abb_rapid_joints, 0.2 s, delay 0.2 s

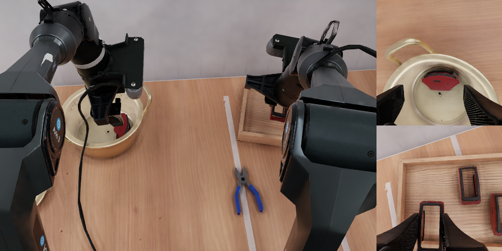R joints -19 102 -65 9 35 -4, 402 -233 84, 43 -1 -90, -26 -96 -11, 29. L joints -7 110 -86 -12 64 92, 398 87 96, 10 -19 -98, -99 1 -11, 70. Camera -133 -22 713, 61 -3 -79, -5 -100 0
T_ROB_R: MoveAbsJ [-19.0,101.8,-65.2,8.6,35.0,-3.6], vmax, fine, tool0;
T_ROB_R: g_MoveTo 28.7;
T_ROB_L: MoveAbsJ [-6.7,109.9,-85.5,-11.8,63.6,91.6], vmax, fine, tool0;
T_ROB_L: g_MoveTo 70.4;

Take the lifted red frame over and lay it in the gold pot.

T_ROB_R: MoveAbsJ [-22.8,98.3,-62.8,29.1,38.7,-22.6], vmax, fine, tool0;
T_ROB_R: g_MoveTo 21.8;
T_ROB_L: MoveAbsJ [-10.4,105.6,-85.2,-20.6,64.8,91.7], vmax, fine, tool0;
T_ROB_L: g_MoveTo 70.3;
